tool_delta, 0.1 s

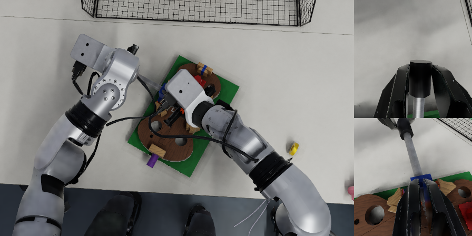R -19 726 225, -63 54 56, 67 0 74, 5. L -127 742 289, -20 91 38, 46 -25 85, 22. Camera 823, 0 97 23, 100 0 0

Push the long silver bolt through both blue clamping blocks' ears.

R498500500501499500501 L501499501501500500489
